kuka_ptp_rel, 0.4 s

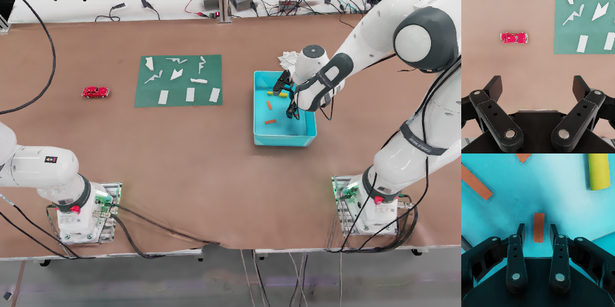R joints 23 15 8 -149 -8 164 -20, 366 -292 20, 0 0 -100, 85 -52 0, 38. L joints -2 0 -3 -95 1 91 -4, 538 474 451, -5 3 -100, -3 -100 -2, 88. Camera -305 -22 1028, 43 0 -90, -3 -100 -2

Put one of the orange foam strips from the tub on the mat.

R: PTP_REL {A1 0.12, A2 0.37, A3 -0.18, A4 0.07, A5 -0.13, A6 0.30, A7 0.08}
R: GRIP(37.5)
